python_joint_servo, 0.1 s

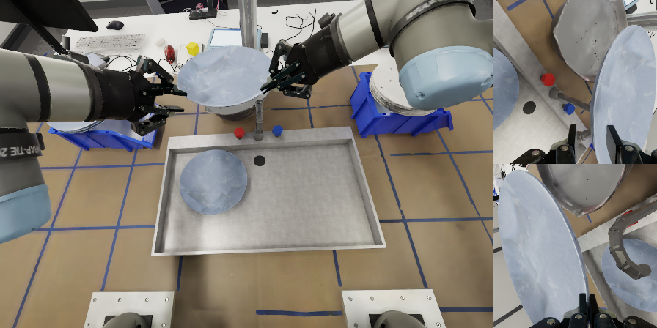R joints 89 -82 96 -113 -41 32, 571 -44 347, 11 75 -66, -44 -56 -71, 5. L joints -86 -76 -116 -43 60 -60, 517 144 376, 53 -47 -71, 61 -38 70, 31. Camera 227 -10 687, 41 4 -91, -2 -100 -6
right.servo_j([1.561, -1.433, 1.670, -1.980, -0.724, 0.566])
right.gripper.move(0.005)
left.servo_j([-1.505, -1.335, -2.017, -0.753, 1.052, -1.055])
left.gripper.move(0.031)

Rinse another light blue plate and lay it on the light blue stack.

right.servo_j([1.562, -1.432, 1.669, -1.980, -0.725, 0.567])
right.gripper.move(0.000)
left.servo_j([-1.540, -1.392, -2.014, -0.693, 1.072, -1.087])
